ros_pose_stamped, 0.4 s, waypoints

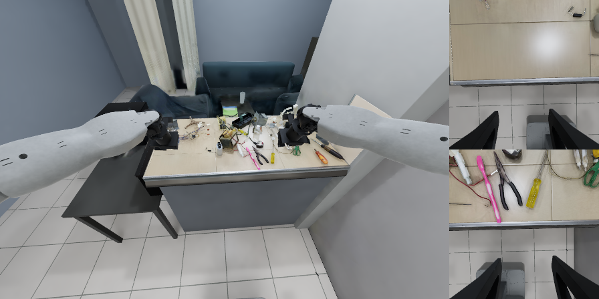R 666 -240 231, 39 1 -92, 1 -100 -1, 49. L 667 277 229, 39 0 -92, -1 -100 0, 49. Base. Head -3 45. Camera 162 56 704, 71 -3 -70, -4 -100 0
right_pose: {position: {x: 0.6660, y: -0.2404, z: 0.2309}, orientation: {x: -0.981, y: -0.004, z: -0.196, w: 0.004}}
right_gripper: {position: 0.0492}
left_pose: {position: {x: 0.6671, y: 0.2768, z: 0.2293}, orientation: {x: 0.980, y: -0.003, z: 0.197, w: 0.001}}
left_gripper: {position: 0.0486}
base: {forward: 0.0000, left: 0.0000, turn_left: 0.000}
head: {pan: -0.046, tilt: 0.777}

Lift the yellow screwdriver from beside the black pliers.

right_pose: {position: {x: 0.6660, y: -0.2403, z: 0.2309}, orientation: {x: -0.981, y: -0.004, z: -0.196, w: 0.004}}
right_gripper: {position: 0.0501}
left_pose: {position: {x: 0.6670, y: 0.2766, z: 0.2293}, orientation: {x: 0.981, y: -0.003, z: 0.196, w: 0.002}}
left_gripper: {position: 0.0499}
base: {forward: 0.0193, left: 0.0041, turn_left: 0.000}
